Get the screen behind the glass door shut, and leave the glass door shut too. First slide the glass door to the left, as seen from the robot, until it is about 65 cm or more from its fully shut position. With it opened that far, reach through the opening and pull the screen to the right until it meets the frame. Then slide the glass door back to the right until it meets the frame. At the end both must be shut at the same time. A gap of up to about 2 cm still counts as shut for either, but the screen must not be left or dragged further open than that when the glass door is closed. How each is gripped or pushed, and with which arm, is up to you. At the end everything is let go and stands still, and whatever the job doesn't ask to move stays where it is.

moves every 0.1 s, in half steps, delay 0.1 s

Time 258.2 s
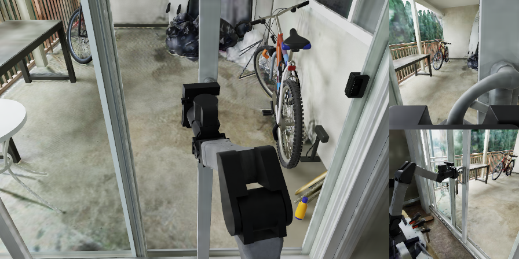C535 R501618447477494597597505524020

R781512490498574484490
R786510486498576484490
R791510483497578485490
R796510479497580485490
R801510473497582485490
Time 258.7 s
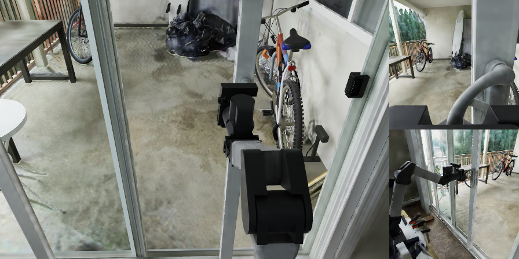C535 R529618448491494599599505509020

R806510470497584485490
R806510467497584485490
R808510466495584486490
R802510465496582488490
R794510466496578488490
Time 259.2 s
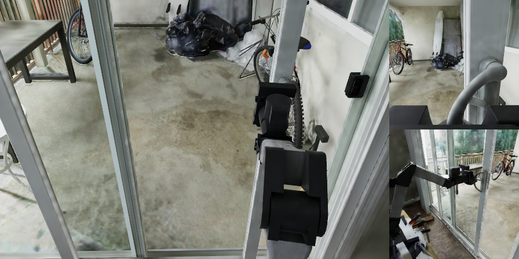C535 R559618448509495599600504491020

R779510469496574488490
R763510471497568490490
R742510476497560490490
R721510479497554490490
R698510481500548490490
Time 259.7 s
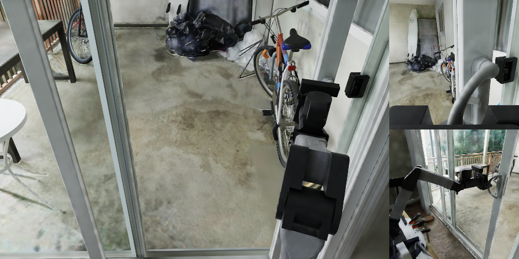C535 R593618449529495595596504471019

R676510481500542490490
R654512481500536490490
R635512482499530491490
R616512483497526492490
R605514481495522494490
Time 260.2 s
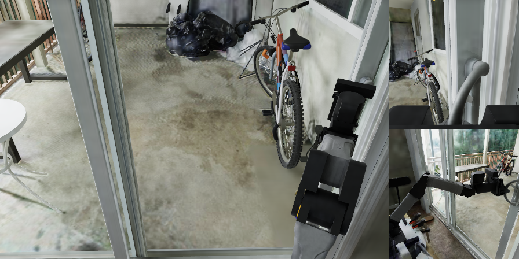C535 R621618449547491588588503454018

R600514478495522494490
R599514473495524494490
R602516464495526494490
R608518455495530494490
R607518447495532494490
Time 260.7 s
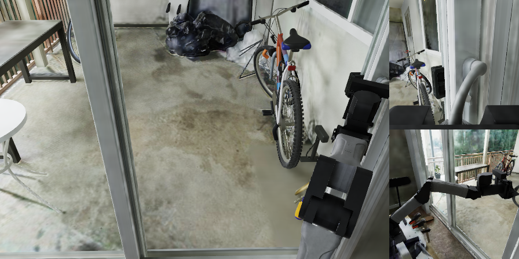C535 R632618449551491585586503449017

R612520439495534494490
R604520442494532495490
R599520446494530495490
R584518456494526495490
R573518467496520495490
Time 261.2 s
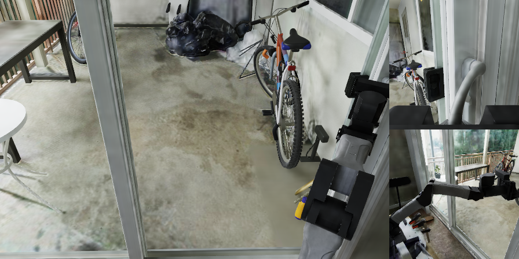C535 R637618449553490584585503447017

R570518467496520495490
R564518466496520495490
R561518466495520494490
R561518466496520495490
R561518466496520495490
R561518466496520495490
R561518466496520495490
R561518466496520495490
R530508483498510497538
R500500500500500500538
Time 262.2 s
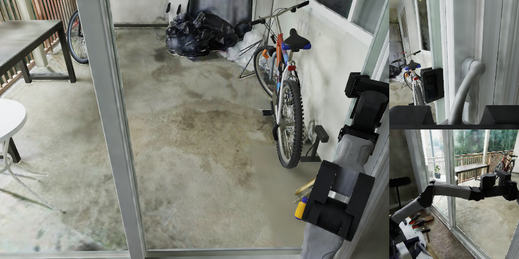C535 R638618449554490584584503446019

R493502490500500500533
R489504481500500500512
R479510451
R465498427
R450476403
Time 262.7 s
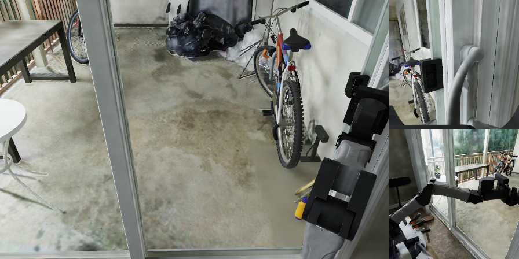C535 R636624446554492584584503446055

R441462390505502496500
R442464392505502496500
R446480401
R462494424
R474502443
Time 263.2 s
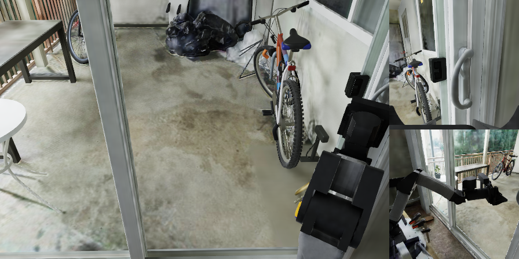C535 R624621428554490584584503446055

R486500463
R493494473
R496488478
R496484481
R496484481
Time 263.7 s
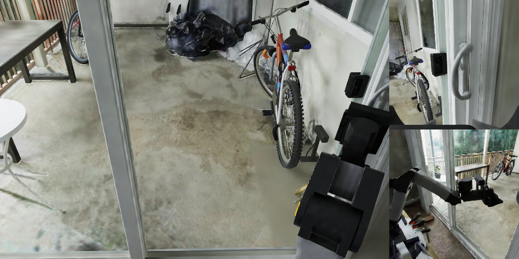C535 R622623425554491584584503446055

R498484480
R498484484
R500490490
R503500493
R504508495
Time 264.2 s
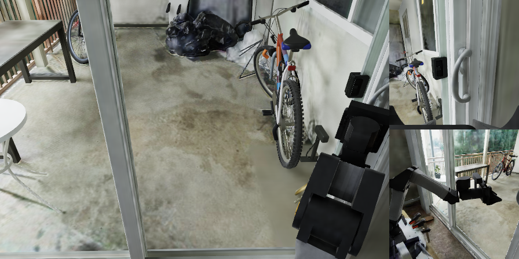C535 R621620423554489584584503446055

R505508496
R503502498
hold
hold
hold
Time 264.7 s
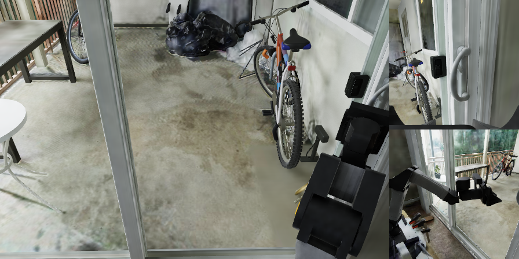C535 R621621422554490584584503446055

hold
hold
hold
hold
hold
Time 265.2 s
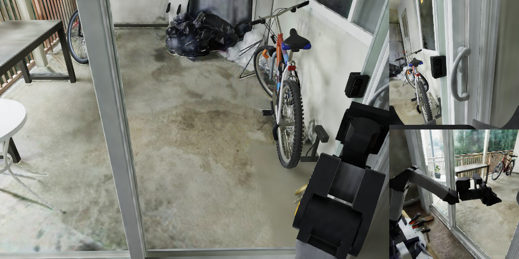C535 R621621422554490584584503446055

hold
hold
hold
hold
hold
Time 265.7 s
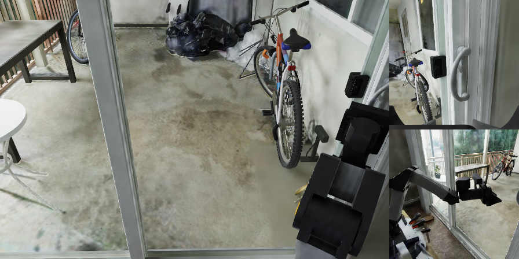C535 R621621422554490584584503446055

done
